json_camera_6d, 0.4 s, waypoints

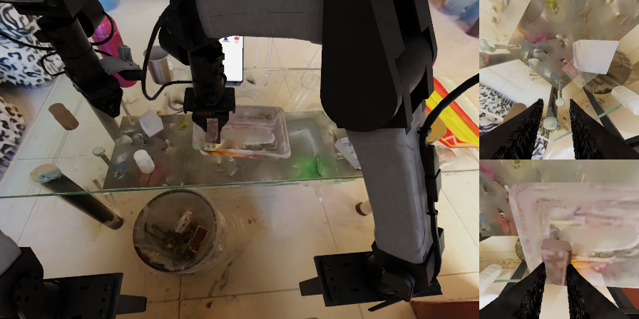R -63 -75 520, -4 56 83, 100 -2 6, 29. L -304 -120 520, -5 55 83, 72 60 -35, 40. Camera 458, 4 -55 -84
{"right": {"position": [-0.063, -0.075, 0.520], "rotation": [-0.047, -0.830, 0.556, 0.998, -0.019, 0.056], "gripper": 0.029}, "left": {"position": [-0.304, -0.120, 0.520], "rotation": [0.688, -0.586, 0.427, 0.724, 0.595, -0.349], "gripper": 0.040}}

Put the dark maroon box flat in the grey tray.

{"right": {"position": [-0.063, -0.077, 0.516], "rotation": [-0.043, -0.831, 0.554, 0.998, -0.011, 0.060], "gripper": 0.019}, "left": {"position": [-0.299, -0.124, 0.515], "rotation": [0.695, -0.584, 0.419, 0.718, 0.598, -0.357], "gripper": 0.041}}
